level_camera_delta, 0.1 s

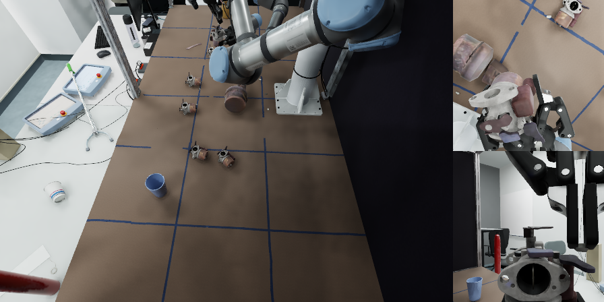R -64 674 1141, -74 0 -67, -67 0 74, 66. L -40 595 1191, 31 94 16, -45 0 89, 7. Camera 1017, -1 83 56, 100 1 0

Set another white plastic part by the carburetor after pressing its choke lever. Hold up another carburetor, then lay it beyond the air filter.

R500500500500500500460 L502506501500500500493
